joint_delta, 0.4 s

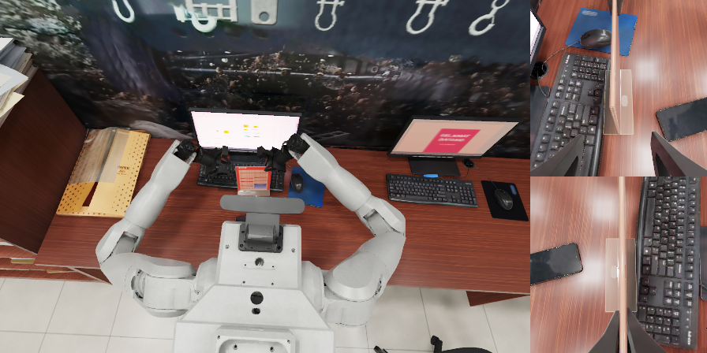R joints -48 -37 54 102 -5 -46 73, 543 -9 262, -5 56 -83, 100 6 -2, 5. L joints 22 46 -22 -107 8 33 76, 531 153 273, 5 -73 -68, -100 -6 -1, 53. Camera -116 -2 1331, 50 0 -86, 3 -100 2

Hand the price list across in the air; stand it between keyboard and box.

R500500500500500500500495 L511467461518473499486481
